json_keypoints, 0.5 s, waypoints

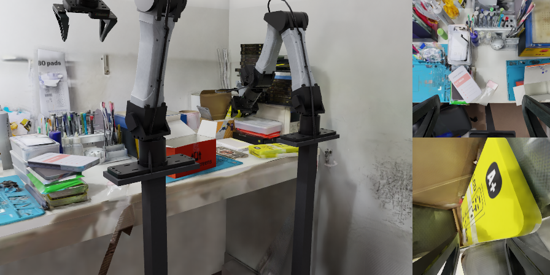R 450 -379 108, 72 -18 -67, -32 -94 -8, 54. L 274 326 410, 46 1 -89, 1 -100 0, 98. Camera -758 692 375, 78 -58 -22, -60 -80 0
{"right": {"points": [363.6, -357.6, 188.6, 461.4, -344.6, 111.0, 438.0, -414.3, 104.9]}, "left": {"points": [218.2, 325.5, 516.5, 274.1, 267.2, 409.9, 273.3, 385.4, 410.3]}}

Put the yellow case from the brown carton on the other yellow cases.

{"right": {"points": [370.8, -358.9, 194.3, 470.5, -345.9, 119.0, 447.0, -416.4, 112.6]}, "left": {"points": [218.1, 325.5, 516.5, 274.1, 267.1, 410.0, 273.2, 385.3, 410.3]}}
